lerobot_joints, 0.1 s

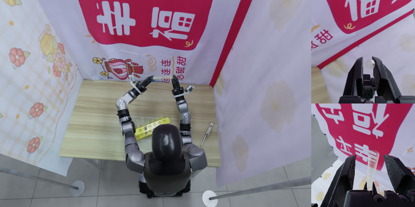R joints -52 6 -17 6 81 17 -1, 438 -63 347, 82 25 51, 52 3 -85, 44. L joints -77 26 21 50 -75 63 -23, 446 58 347, 56 -77 32, -50 -1 86, 13. Camera -178 47 1137, 50 -1 -87, -3 -100 -1
{"right_j1.pos": -52.0, "right_j2.pos": 5.9, "right_j3.pos": -16.9, "right_j4.pos": 5.8, "right_j5.pos": 81.3, "right_j6.pos": 16.8, "right_j7.pos": -0.8, "right_grip.pos": 53, "left_j1.pos": -77.0, "left_j2.pos": 26.2, "left_j3.pos": 20.9, "left_j4.pos": 50.1, "left_j5.pos": -75.3, "left_j6.pos": 62.9, "left_j7.pos": -22.6, "left_grip.pos": 16}

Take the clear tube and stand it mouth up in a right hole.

{"right_j1.pos": -53.2, "right_j2.pos": 6.4, "right_j3.pos": -16.2, "right_j4.pos": 7.8, "right_j5.pos": 79.9, "right_j6.pos": 15.7, "right_j7.pos": 0.3, "right_grip.pos": 47, "left_j1.pos": -77.0, "left_j2.pos": 26.2, "left_j3.pos": 20.9, "left_j4.pos": 50.1, "left_j5.pos": -75.3, "left_j6.pos": 62.9, "left_j7.pos": -22.6, "left_grip.pos": 0}
